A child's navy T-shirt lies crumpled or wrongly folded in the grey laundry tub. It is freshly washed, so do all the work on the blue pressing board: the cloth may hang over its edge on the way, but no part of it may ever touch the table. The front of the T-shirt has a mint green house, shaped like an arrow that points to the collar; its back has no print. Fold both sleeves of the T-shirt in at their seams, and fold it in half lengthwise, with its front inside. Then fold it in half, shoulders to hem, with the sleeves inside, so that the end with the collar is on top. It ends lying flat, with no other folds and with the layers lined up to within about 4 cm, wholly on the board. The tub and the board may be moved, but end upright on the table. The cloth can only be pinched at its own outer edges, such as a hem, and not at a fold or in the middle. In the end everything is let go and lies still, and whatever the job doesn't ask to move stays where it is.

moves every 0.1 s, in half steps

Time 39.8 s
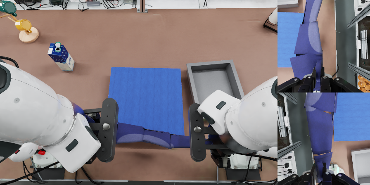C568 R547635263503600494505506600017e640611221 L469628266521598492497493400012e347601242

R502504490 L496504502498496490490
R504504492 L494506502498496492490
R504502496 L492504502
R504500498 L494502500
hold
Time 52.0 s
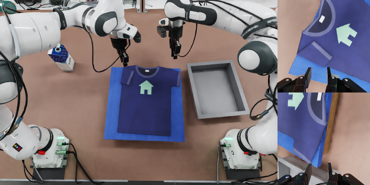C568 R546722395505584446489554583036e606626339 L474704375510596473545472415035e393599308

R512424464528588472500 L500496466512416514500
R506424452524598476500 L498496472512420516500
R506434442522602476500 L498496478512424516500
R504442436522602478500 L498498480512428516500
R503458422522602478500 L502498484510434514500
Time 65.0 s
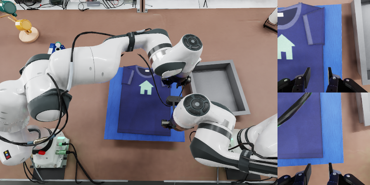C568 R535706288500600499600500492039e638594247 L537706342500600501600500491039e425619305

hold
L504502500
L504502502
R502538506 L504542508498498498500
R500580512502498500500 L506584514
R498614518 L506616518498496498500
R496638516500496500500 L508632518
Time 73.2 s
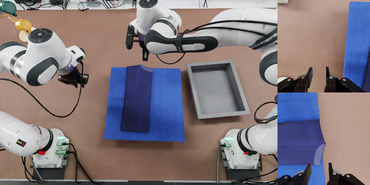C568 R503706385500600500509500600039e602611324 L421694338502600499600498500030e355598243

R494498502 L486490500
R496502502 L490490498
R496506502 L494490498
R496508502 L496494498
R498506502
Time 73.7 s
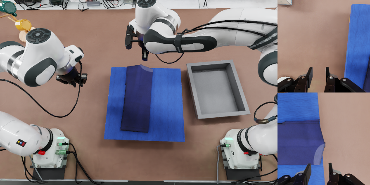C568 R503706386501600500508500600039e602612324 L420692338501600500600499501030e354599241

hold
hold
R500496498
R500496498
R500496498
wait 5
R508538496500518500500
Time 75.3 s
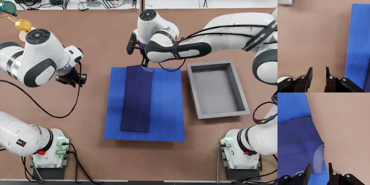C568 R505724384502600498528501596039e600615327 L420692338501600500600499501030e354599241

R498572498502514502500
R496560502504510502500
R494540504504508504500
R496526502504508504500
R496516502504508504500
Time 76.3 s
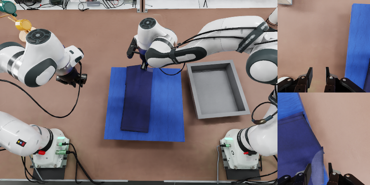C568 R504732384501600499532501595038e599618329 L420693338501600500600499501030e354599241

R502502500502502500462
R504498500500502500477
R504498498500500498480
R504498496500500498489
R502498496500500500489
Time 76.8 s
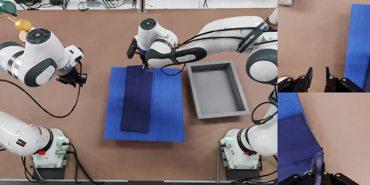C568 R504733384500600500533500594012e598618329 L420692338501600501600499501030e354599241

R504498498500500500489
R504496498
R504496498
R504498498
R504498498
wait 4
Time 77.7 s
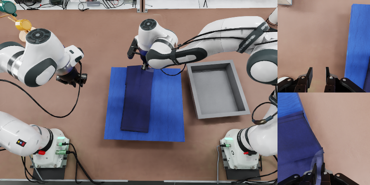C568 R505733384501600500533500594012e599617328 L420692338501600501600499501030e354599241

R496498502
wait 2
R496456494502496510490
R494412488504492518490
R496376468506488524490
R504352450506484524490
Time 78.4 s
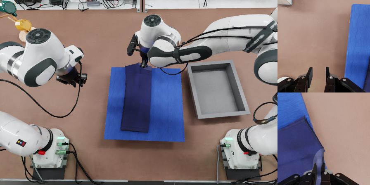C568 R502723383491600502532501595012e602612324 L420692338501600501600499501030e354599241

R509354422506482520490
R509366402506480514490
R505386384510480510490
R501400376514480506490
R499418368522482502490
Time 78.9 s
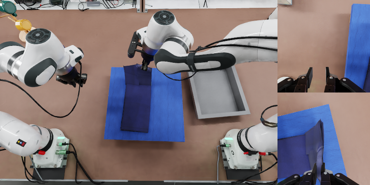C568 R500701367482598505524500597012e610598307 L420692338501600500600499501030e354599241

R497430364528484500490
R497448358536486498490
R495462354542492496490
R493484350548494496490
R491500354554494494490
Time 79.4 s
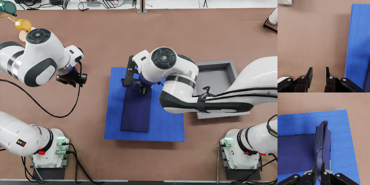C568 R498693337484595525516477596012e613591280 L420692338501600500600499501030e354599241

R489520364556494494490
R485532372554492494490
R479542382548492496490
R477546398542492494490
R473528432526494498490
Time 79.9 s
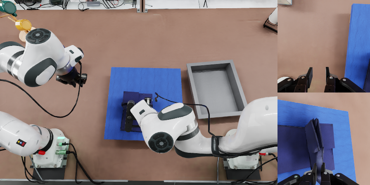C568 R500702312488580559510442581012e612592271 L420692338501600500600499501030e354599241

R457536430514494500490
R449546426510494498490
R447562420510494494490
R449584408508494490490
R453594420506494488490
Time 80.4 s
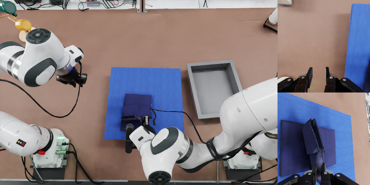C568 R498712299487572568504431573012e600596288 L420692338501600500600499501030e354599241

R456594436506494486490
R458566462504496490490
R460536482
R464516492
R470508498
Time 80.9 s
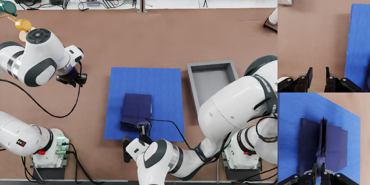C568 R496721293489570570499429570012e588604294 L420692338501600500600499501030e354599241

R474504498
R474504496
R476504496
R482506494
R490506494
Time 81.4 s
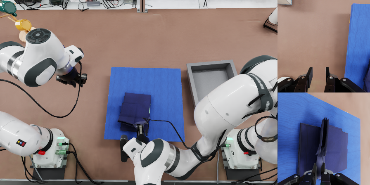C568 R493721294489570570499429571012e586606296 L420692338501600500600499501030e354599241

R498504494
R502502496
R504498498
R504496500
R504494502
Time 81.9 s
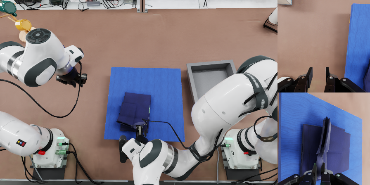C568 R492722293490571570499430571012e585607297 L420692338501600500600499501030e354599241

R504496504
R504496504
R504496504
R504496504
R504496504
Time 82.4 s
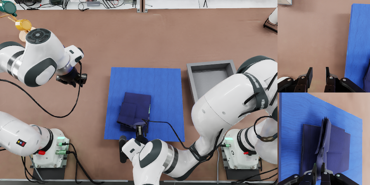C568 R492722293490571570499430571012e585607297 L420692338501600500600499501030e354599241

R504496504
R504496504
R504496504
R502494504
R502494504
R502494504
R502494504
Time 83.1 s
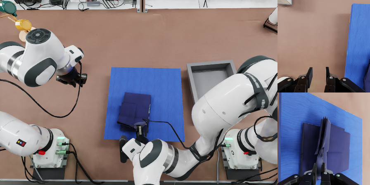C568 R493722293490571570499430571012e585607297 L420692338501600500600499501030e354599241

R502494502
hold
hold
hold
hold
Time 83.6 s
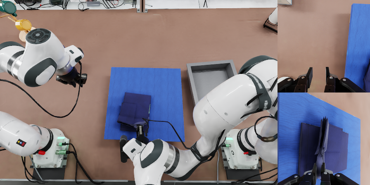C568 R493721293489570571499429570012e585606296 L420692338501600500600499501030e354599241

R498504498
R498504498
R498502500498500500514
R500502502498500500506
R500500504498500500524
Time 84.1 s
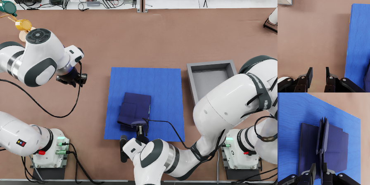C568 R493721294489570570499429571019e586606296 L420692338501600500600499501030e354599241

R500500504498500500516
R506470488498500500517
R512440472496502500500
R538416472480508500500
R564400484468516500500
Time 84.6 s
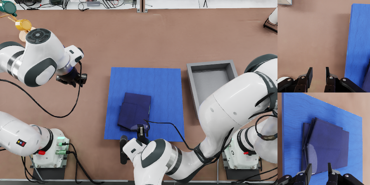C568 R495716289492576564501436576036e591603293 L420692338501600500600499501030e354599241

R578406501464516498500
R568422525472516502500
R572440537478516502500e646456239
R554448538488514506500
R558418530482520512500e621500305
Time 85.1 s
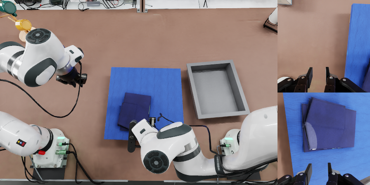C568 R508709290502590544507456590036e612591270 L420692338501600500600499501030e354599241

R562392516470522514500
R574384503456524514500
R584390499446524510500
R564426494458516506500
R538460484474506502500
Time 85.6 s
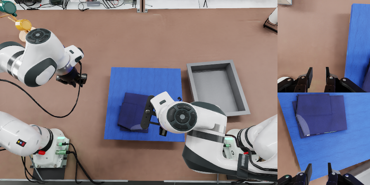C568 R522690296500598521527480594036e633593251 L420692338501600500600499501030e354599241

R514488474486500500500
R506502466490496498500
R502502466490496498500
R500498470490496498500
R500494476492496498500
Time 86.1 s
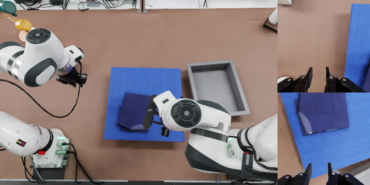C568 R523690294500598518527483595036e635593250 L420692338501600500600499501030e354599241

R500494486494498498500
R498494494
R496494498
R494496500
R494498500
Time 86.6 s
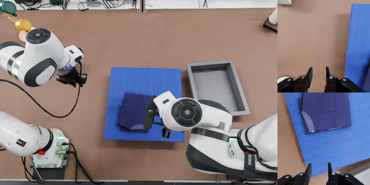C568 R524689293500599516526485595036e636593251 L420692338501600500600499501030e354599241

R496502500
R496504500
R498504500
R498504500
R498504500
R496504500
R496504500
R496502500
hold
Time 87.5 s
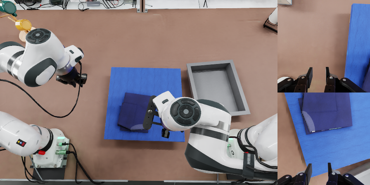C568 R523689292501599515526485595036e635593251 L420692338501600500600499501030e354599241

hold
hold
hold
hold
hold
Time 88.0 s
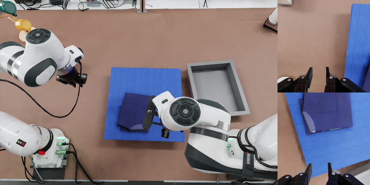C568 R523689292501599515526486596036e635593251 L420692338501600500600499501030e354599241

hold
hold
hold
hold
hold
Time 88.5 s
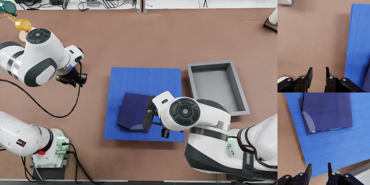C568 R523689292501599515526485595036e635593251 L420692338501600500600499501030e354599241

hold
hold
hold
hold
hold
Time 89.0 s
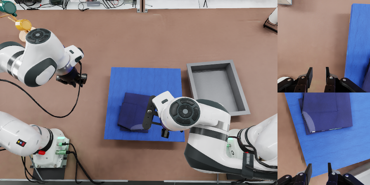C568 R523689292501599515526485595036e635593251 L420692338501600500600499501030e354599241

done
